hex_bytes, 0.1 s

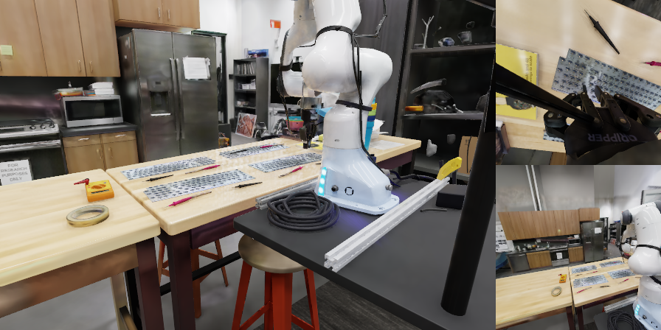R 264 300 1290, -3 100 0, -60 -2 -80, 26. Camera 358, 0 29 96, 100 1 0

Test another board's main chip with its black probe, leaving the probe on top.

8EC89E7FF7FD8135DBB2D
